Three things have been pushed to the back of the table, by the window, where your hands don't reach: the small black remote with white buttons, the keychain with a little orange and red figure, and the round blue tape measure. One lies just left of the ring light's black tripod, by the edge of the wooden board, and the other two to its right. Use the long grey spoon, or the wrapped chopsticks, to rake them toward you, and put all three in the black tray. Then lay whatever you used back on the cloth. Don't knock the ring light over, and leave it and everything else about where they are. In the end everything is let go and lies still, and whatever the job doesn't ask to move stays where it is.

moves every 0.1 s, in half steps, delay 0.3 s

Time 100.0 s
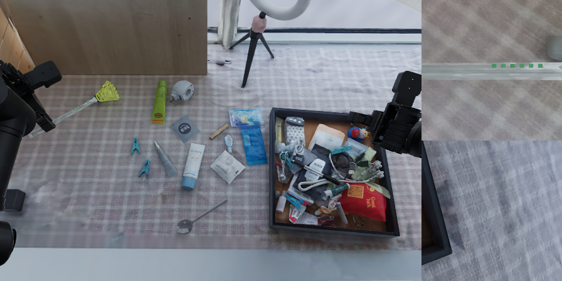C564 R615691359519583553594500465076e623613248 L383699359492599511559514420011e400633270

L500538497
L500530497
L500522497
L500514500
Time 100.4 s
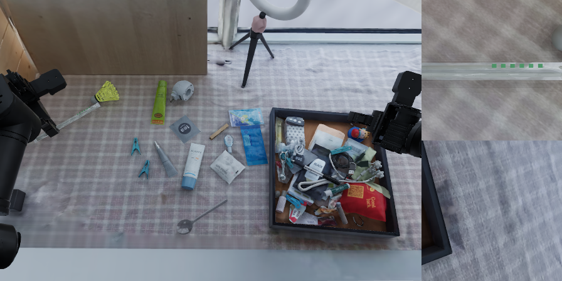C564 R615691359519583553594500465076e623613248 L383706358492599511558514420011e401636269

L501512499
L500506500499500501514
L500502500499500501513
L500500500500500500511
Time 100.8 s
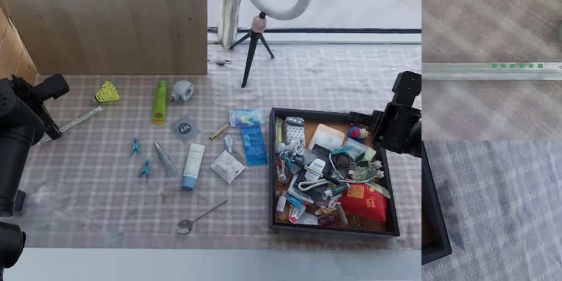C564 R615691359519583553594500465076e623613248 L383710358492599511558513420011e402636269

L499500499500500500505
hold
hold
hold
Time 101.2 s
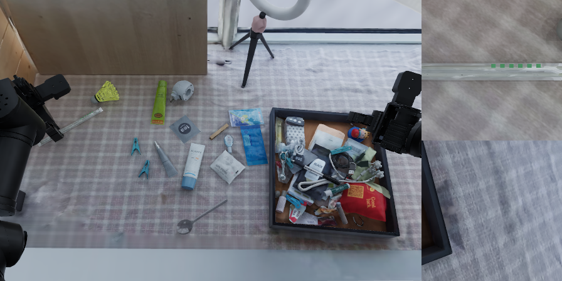C564 R615691359519583553594500465076e623613248 L384710358491599510558513420022e403636270

hold
L499486499
L500470500
L499462501501500501537
L499460504501500501537
L499476504501500501528
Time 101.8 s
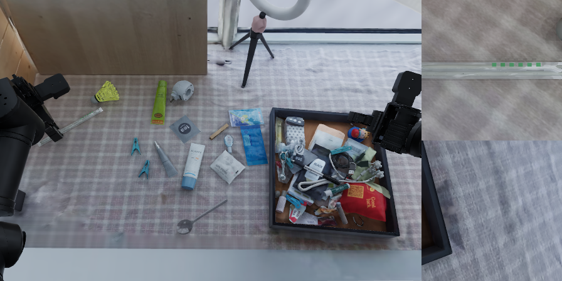C564 R615691359519583553594500465076e623613248 L384708357492599510559513420023e402636269

L502490504501500501511
hold
hold
hold
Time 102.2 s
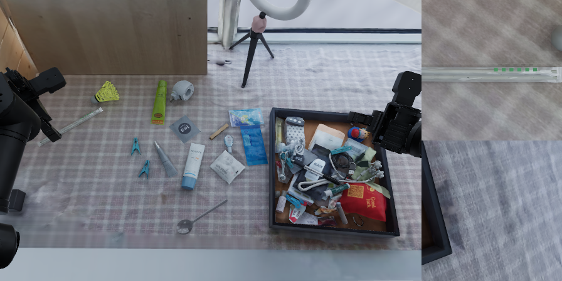C564 R615691359519583553594500465076e623613248 L384703358491599510558514420058e400635269

hold
R501490493 L501490496
R501480484 L504480490
R501478484 L505478491
R500478486 L508478491
R499478483 L508476488
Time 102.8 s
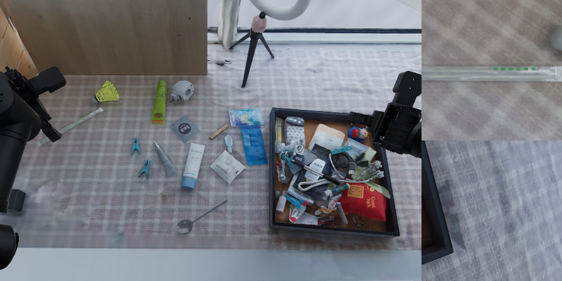C564 R615689357519583552594500465076e624612246 L384701357491599510559514420060e399635268

R501478484 L507478490
R501478484 L507478490
R499476483 L507478490e477484489
R500478486 L507478490e476480491
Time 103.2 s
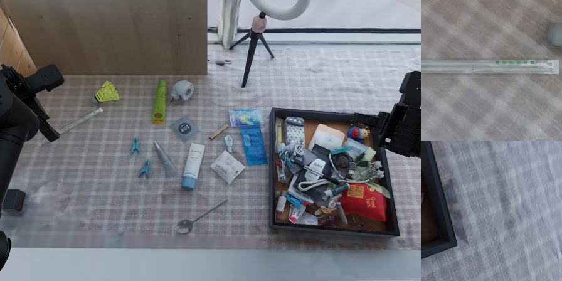C564 R615686355519583552594500465076e625610243 L385696355491599510559514420060e397635266

R500478486 L503474491
R499478483 L508474491
R501478484 L507476493
R501478484 L508476491
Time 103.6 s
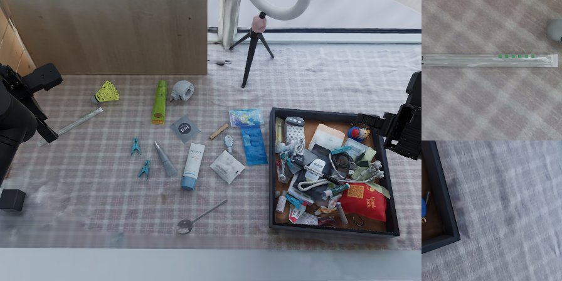C564 R615681351519583552594500465076e627608240 L386692352491599510559514420060e393633264

R499476483 L508474491e480476492
R501478484 L507476493e479472494
R500478486 L503472491
R499478483 L507474490
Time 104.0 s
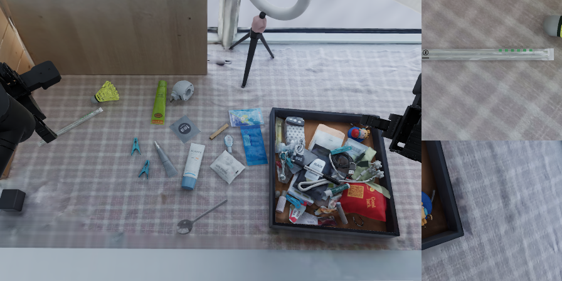C564 R615677348519583552594500465076e628605237 L388688350491599510559513420060e391631263

R500478486 L507476493
R500488492 L504484498
R500496497 L501494501e493486499
Le493486499
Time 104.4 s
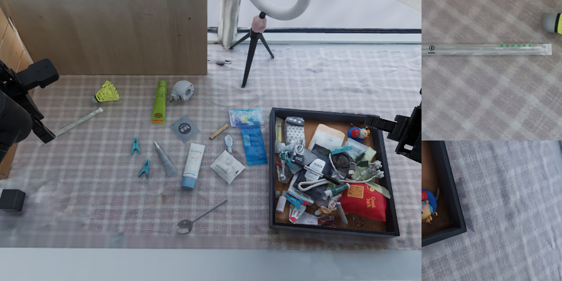C564 R615672345519583552594501465076e630603234 L389683348491599510559513420060e387628261

L497496500
hold
hold
hold
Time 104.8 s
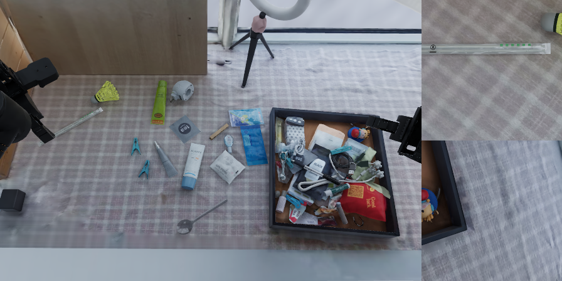C564 R615671344519583553594500465076e630602233 L390682348491599510558514420060e386626261

hold
hold
hold
hold
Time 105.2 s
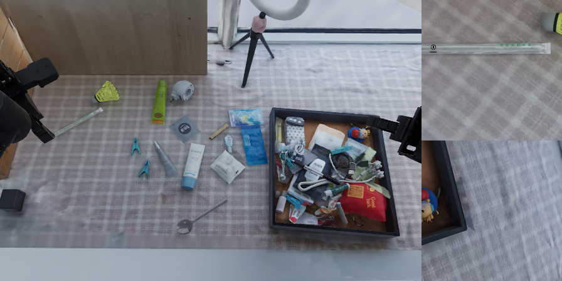C564 R615671344519583553594500465076e630602233 L390682347491599510558514420060e386626261

hold
hold
hold
hold
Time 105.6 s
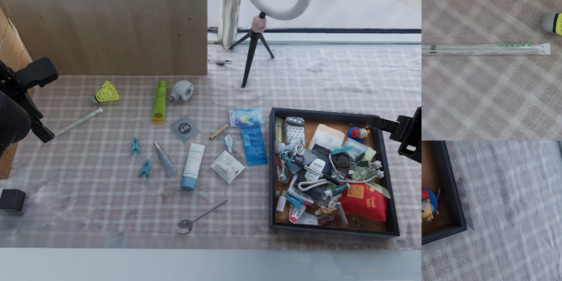C564 R615671344519583553594500465076e630602233 L390682348491599510558514420060e386626261

hold
hold
hold
hold
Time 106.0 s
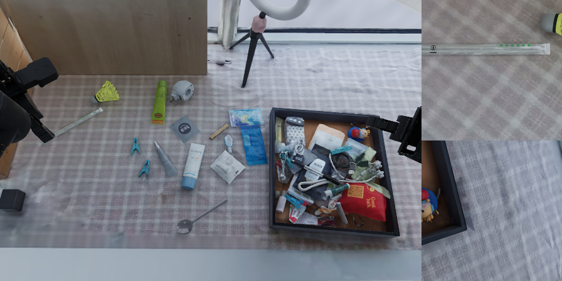C564 R615671344519583553594500465076e630602233 L390682348491599510558514420060e386626261

done
